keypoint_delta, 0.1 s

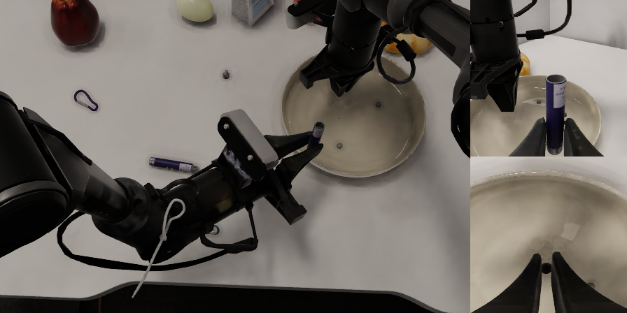R 137 675 418, 1 100 -2, 86 0 51, 7. L 76 607 287, 82 21 54, 55 1 -84, 11. Camera 715, -2 91 41, 100 2 0

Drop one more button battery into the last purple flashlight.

R493433457501501510490501503 L500500500493500510506500491
